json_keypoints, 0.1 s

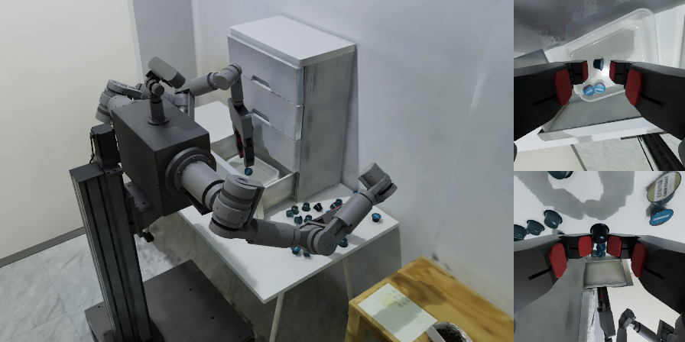R 509 -226 67, 1 66 -75, -100 3 1, 3. L 504 254 115, 13 2 -99, -31 -95 -6, 57. Camera -550 -1267 1316, 49 67 -56, 81 -59 0
{"right": {"points": [507.5, -305.8, 156.5, 520.1, -226.7, 66.4, 497.1, -226.1, 66.6]}, "left": {"points": [488.1, 251.2, 233.5, 491.9, 217.3, 112.1, 516.1, 290.6, 117.0]}}

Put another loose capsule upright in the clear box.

{"right": {"points": [507.5, -305.7, 156.5, 518.6, -226.6, 66.4, 498.6, -226.1, 66.6]}, "left": {"points": [494.5, 252.5, 206.5, 497.3, 218.0, 85.3, 524.0, 290.2, 89.9]}}
